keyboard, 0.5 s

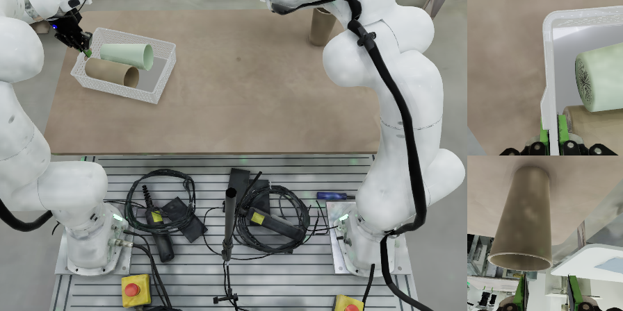R 231 799 959, 68 72 15, -28 6 96, 44. L -508 930 829, 14 99 -4, 95 -15 -27, 11. Camera 997, -2 90 43, 100 2 0

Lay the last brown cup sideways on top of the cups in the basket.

R> d11 f9 w3 l1 x1 L> x11
